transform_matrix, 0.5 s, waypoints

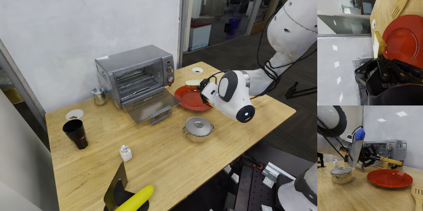R 502 -297 129, 67 -67 -30, -22 21 -95, 9. Camera 324 431 615, 39 -65 -65, -86 -51 0
matrix: -0.706 -0.216 0.675 0.502 -0.709 0.211 -0.673 -0.297 0.003 -0.953 -0.302 0.129; gripper: 0.009

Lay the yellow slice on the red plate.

matrix: -0.711 -0.267 0.651 0.501 -0.704 0.267 -0.659 -0.304 0.002 -0.926 -0.378 0.082; gripper: 0.000
